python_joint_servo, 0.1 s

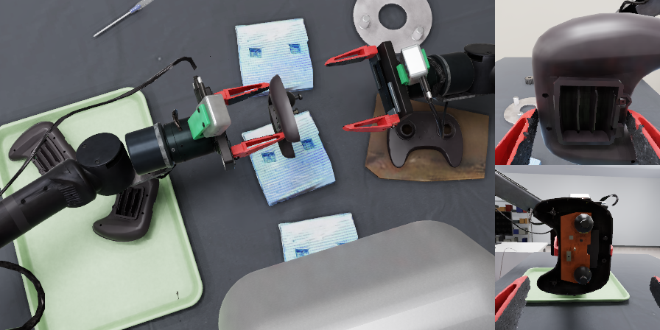R joints 6 130 -88 106 -55 -138, 403 -145 191, 5 97 24, 100 -6 2, 88. L joints -13 148 -79 -90 22 120, 407 -40 199, 0 -100 0, -100 0 -1, 64. Camera 174 68 1002, 21 -7 -98, -31 -95 0
right.servo_j([0.100, 2.269, -1.541, 1.857, -0.958, -2.409])
right.gripper.move(0.088)
left.servo_j([-0.228, 2.582, -1.386, -1.574, 0.384, 2.100])
left.gripper.move(0.064)

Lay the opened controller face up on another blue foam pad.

right.servo_j([0.095, 2.364, -1.554, 1.925, -0.968, -2.464])
left.gripper.move(0.023)
